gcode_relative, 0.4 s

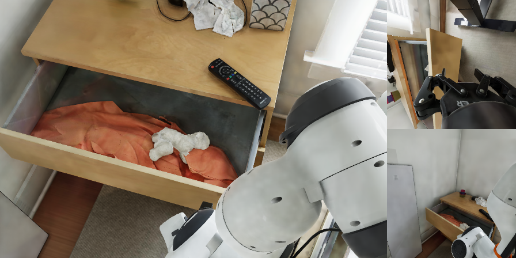R 340 209 -89, 12 -60 -79, -22 76 -61, 88. Camera 207 504 963, 25 -44 -86, -87 -50 0

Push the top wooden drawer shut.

G91 G1 X-2.2 Y-7.2 Z-48.6 A-3.7 B-0.9 C0.1 S88.4
